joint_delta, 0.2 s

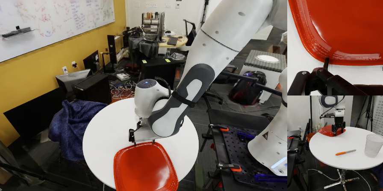R joints 17 33 -11 -126 15 158 59, 543 48 6, 1 0 -100, 91 41 1, 87. Camera 461 462 601, 17 -79 -58, -98 -22 1

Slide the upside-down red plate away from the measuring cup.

R514481492476500493521501
